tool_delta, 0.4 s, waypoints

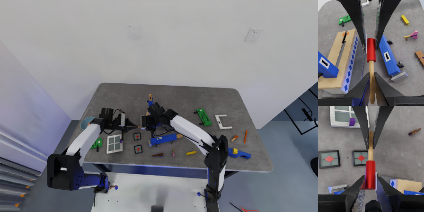R -72 693 413, -54 81 22, -7 -30 95, 12. L -132 699 411, 84 49 21, 7 29 -96, 6. Camera 890, 1 77 64, 100 -1 0

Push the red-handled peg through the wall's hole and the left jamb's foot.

R499501500501500500488 L501501500499501500513
